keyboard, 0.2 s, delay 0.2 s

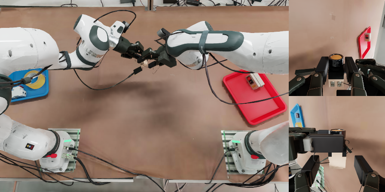R -14 804 446, -70 71 0, 71 70 0, 64. L -19 805 488, 71 71 -1, 71 -71 -1, 34. Camera 1033, -2 95 31, 100 2 0

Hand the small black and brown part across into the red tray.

R> x1 L> a1 f1 s1 x34
